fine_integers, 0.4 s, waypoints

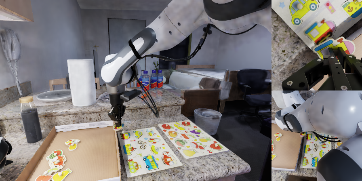R 602 228 79, -5 0 -100, -63 78 3, 12. Camera 10 421 413, 87 -43 -25, -44 -90 0
60218,22782,7947,10355,-29108,-278,1202

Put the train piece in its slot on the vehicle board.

59272,19203,3678,12995,-28336,147,12
